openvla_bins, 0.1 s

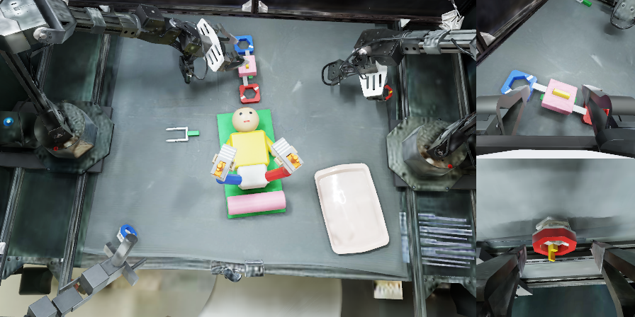R 394 -196 966, 47 28 84, 11 -96 26, 61. L 4 -289 942, 70 0 71, 39 83 -39, 70. Camera 909, 1 -28 -96

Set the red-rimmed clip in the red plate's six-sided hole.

128 128 129 128 127 128 222 129 126 127 123 128 115 255
